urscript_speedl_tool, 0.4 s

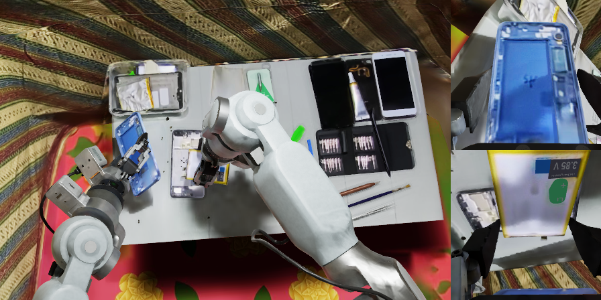R -56 1148 334, -31 95 4, -13 -1 -99, 65. L -186 1122 366, 15 62 77, 70 -61 35, 77. Camera 1209, 0 95 30, 100 0 0

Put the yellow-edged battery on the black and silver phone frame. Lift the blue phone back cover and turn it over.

speedl(in_tool([-0.062, -0.021, 0.074, -0.07, 0.02, -0.24]), a=5) # right
rq_move(120) # right
speedl(in_tool([0.027, 0.017, -0.072, -0.43, -0.12, -1.24]), a=5) # left
rq_move(91) # left
